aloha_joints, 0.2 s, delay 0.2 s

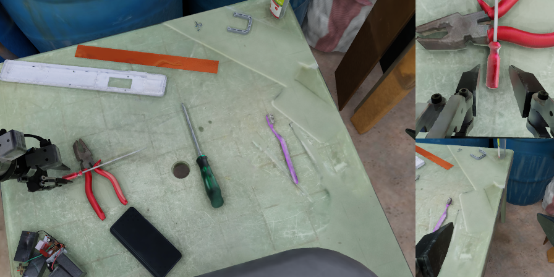R joints -137 53 113 123 54 -31 -49, 294 -453 243, 75 30 -60, 38 -93 2, 88. L joints 121 36 -55 -98 -52 4 39, 418 266 26, 4 -39 -92, -100 -8 -1, 31. Camera 103 8 916, 34 -8 -94, -24 -97 0
[2.110, 0.624, -0.954, -1.717, -0.916, 0.065, 0.672, 0.35, -2.400, 0.928, 1.965, 2.151, 0.950, -0.539, -0.852, 1.00]

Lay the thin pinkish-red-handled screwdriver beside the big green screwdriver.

[2.147, 0.640, -0.964, -1.701, -0.927, 0.051, 0.661, 0.00, -2.400, 0.928, 1.965, 2.151, 0.950, -0.539, -0.852, 1.00]
